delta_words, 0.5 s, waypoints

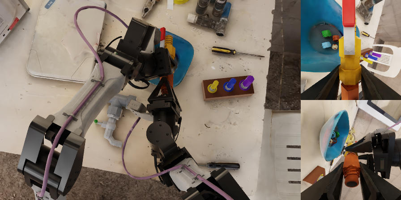R 42 868 254, 7 18 98, -34 -92 19, 33. L 45 877 306, 58 79 19, 80 -60 6, 40. Camera 990, 0 97 24, 100 0 0

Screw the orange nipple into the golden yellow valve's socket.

R down 2 away 6 tipnear 1 ccw 3 tipright 16 close 33 L down 1 away 1 tipaway 0 close 40
